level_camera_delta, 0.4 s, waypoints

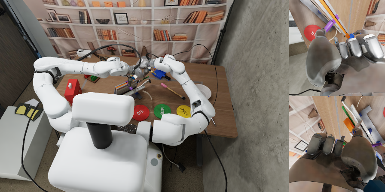R -26 843 852, 5 95 29, 62 20 -76, 40, tips -67 -141 232, -62 -190 232, -31 -148 132, -10 -150 128, 9 -157 121. L -80 831 743, -43 86 28, 72 14 68, 39, tips -62 146 219, -61 197 219, -28 156 122, -8 158 118, 12 163 109. Camera 1106, 0 79 61, 100 0 0

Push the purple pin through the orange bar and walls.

R501500500500500500503 L510522488500503501478t506511497i504489498m500500500
